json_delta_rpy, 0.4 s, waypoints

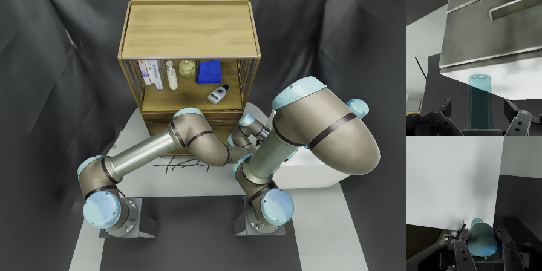R 324 -570 168, -1 17 -99, -100 -9 0, 39. L 321 -511 47, -43 -79 -43, 88 -48 -1, 78. Camera -138 -41 1168, 46 -1 -89, -2 -100 0

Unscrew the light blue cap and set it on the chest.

{"right": {"position": {"x": -0.8, "y": 1.9, "z": -108.7}, "rotation": {"roll": 0.2, "pitch": 0.3, "yaw": 1.0}, "grip": 0.00}, "left": {"position": {"x": 43.0, "y": 85.2, "z": 33.5}, "rotation": {"roll": 8.8, "pitch": -2.0, "yaw": 19.4}, "grip": 0.88}}
